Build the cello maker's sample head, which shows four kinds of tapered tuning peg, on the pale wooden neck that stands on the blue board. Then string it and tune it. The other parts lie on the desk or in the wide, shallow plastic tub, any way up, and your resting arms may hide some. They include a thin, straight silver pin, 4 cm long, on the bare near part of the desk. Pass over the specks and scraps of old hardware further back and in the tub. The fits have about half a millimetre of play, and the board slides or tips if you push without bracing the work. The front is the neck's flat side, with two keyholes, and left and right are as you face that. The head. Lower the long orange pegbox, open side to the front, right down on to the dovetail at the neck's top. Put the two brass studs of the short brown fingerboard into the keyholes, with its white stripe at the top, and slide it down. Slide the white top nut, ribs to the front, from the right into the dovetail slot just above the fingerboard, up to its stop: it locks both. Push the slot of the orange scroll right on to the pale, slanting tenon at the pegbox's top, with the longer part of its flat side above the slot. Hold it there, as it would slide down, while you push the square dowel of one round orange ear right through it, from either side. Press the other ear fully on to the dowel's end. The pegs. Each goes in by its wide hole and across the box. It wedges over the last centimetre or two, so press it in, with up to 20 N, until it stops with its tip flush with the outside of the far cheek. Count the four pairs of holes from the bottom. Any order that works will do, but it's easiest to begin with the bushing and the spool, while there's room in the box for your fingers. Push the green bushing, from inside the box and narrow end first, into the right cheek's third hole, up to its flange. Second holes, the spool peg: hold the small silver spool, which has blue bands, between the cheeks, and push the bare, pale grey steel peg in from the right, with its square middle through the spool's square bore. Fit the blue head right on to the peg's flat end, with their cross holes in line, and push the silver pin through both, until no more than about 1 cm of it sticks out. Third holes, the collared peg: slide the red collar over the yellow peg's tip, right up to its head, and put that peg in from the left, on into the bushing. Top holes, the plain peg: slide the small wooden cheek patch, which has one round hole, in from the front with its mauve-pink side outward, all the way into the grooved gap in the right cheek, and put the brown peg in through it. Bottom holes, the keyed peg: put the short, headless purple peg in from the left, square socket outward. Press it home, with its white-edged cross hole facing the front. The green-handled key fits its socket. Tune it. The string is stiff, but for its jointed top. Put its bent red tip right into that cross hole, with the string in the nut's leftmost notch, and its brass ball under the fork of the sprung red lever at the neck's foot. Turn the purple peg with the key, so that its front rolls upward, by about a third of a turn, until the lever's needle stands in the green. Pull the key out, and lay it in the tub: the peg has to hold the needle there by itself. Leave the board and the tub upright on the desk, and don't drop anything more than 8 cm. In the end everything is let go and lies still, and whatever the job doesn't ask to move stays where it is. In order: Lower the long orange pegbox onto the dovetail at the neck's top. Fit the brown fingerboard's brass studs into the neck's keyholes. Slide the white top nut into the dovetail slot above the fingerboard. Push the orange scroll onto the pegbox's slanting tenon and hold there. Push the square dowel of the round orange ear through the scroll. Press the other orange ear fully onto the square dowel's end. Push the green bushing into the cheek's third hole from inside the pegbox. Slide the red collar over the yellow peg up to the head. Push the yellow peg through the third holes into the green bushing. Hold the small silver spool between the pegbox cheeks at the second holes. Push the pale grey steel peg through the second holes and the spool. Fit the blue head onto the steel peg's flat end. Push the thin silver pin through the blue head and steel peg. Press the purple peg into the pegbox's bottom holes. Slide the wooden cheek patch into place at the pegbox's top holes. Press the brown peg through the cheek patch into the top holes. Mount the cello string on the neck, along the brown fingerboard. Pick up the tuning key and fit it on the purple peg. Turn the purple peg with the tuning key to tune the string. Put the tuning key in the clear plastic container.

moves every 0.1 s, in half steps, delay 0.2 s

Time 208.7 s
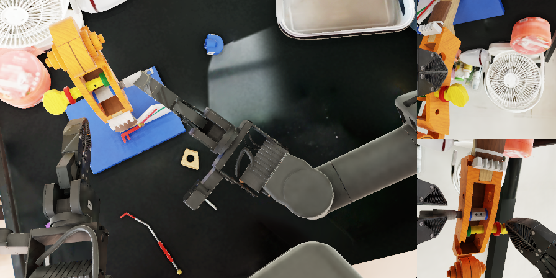C581 R472683303419478555509404475016e598669276 L449683287493534594484407533001e465686145

L497504518e473502515
L499504516e469500513
L501504517
L499506516
L499504516
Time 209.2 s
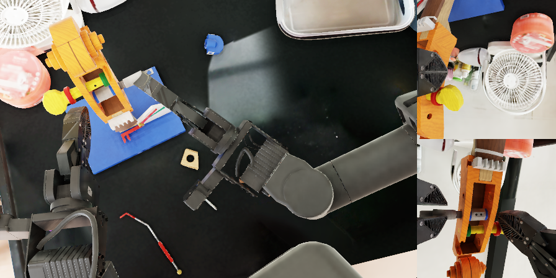C581 R472683303419478555509404475016e598669276 L449684291493534594484407532001e461687149

L500504513
L500502506e486500506
Le487498502
hold
hold
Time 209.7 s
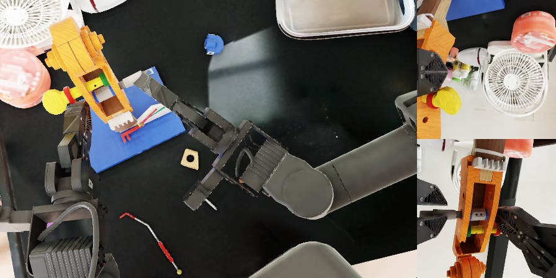C581 R472683303419478555509404475016e598669276 L449685293493534594484407532001e460688151

hold
hold
L499500502500500500505
L500500500500500500505
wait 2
R495500496 L504500501
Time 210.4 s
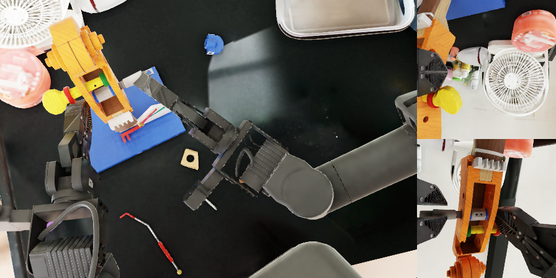C581 R472683303419478555509404475016e597670276 L449685293493534594484407532001e459688152

R489502495499502502490 L507500504
R488500492 L509500505
R488500490498498501490 L506500502499502502500
R490500491 L506500500e485498500
R490498491 L506500500
R488498490 L510498501
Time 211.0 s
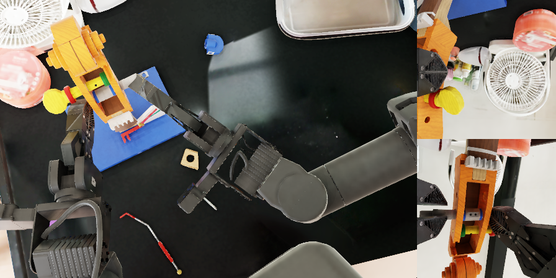C581 R469683302420478555510403476017e595671276 L450685294493534594484407532001e459688152

R489498488 L510496501
R487496488 L512496502501504498500
R486496485 L512496502
R487496488 L512496502
R491496489 L512496502
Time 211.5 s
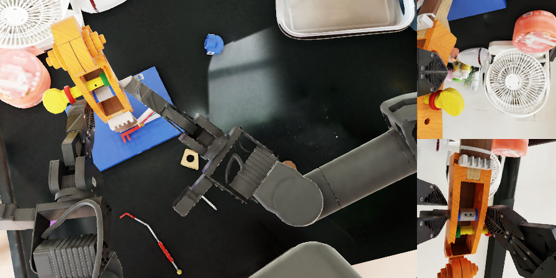C581 R468683301420479556509403476017e593672276 L450685294493534594484407533001e458688152

R494498492 L510496501
R497500495 L506498502500502500500
R501500498 L504498501
R500500500 L502498501
R502502501500500500490 L498500499
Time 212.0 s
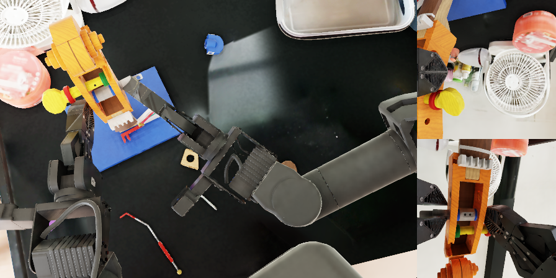C581 R467683301420478556510403476017e593672276 L450685294493534594484407533001e457688152

L498500499
hold
hold
hold
R500500500501500498514
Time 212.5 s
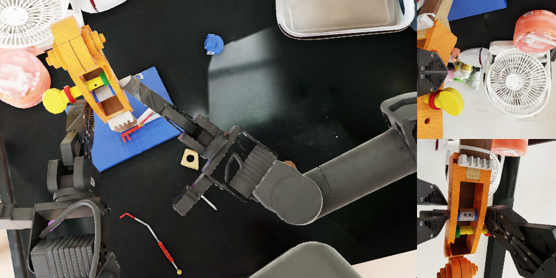C581 R468683301420478555510403476017e593672276 L450685294494534594484407533001e457687152

R500500500501500498512
R500500500500500500510
hold
hold
hold
hold
